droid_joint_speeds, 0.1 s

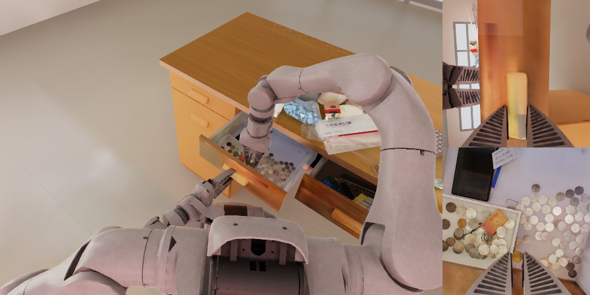R joints 38 -5 -148 -83 -146 -18 -47, 523 -43 64, 4 1 -100, -41 -91 -2, 17. L joints 102 55 35 -123 57 12 9, 474 30 46, 80 -59 -14, -11 9 -99, 30. Camera -177 45 917, 67 2 -74, 7 -100 3

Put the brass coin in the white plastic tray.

[-0.38, 0.36, 0.18, 0.79, 0.23, 0.04, -0.40, 0.99, 0.00, 0.00, 0.00, 0.00, 0.00, 0.00, 0.00, 0.80]
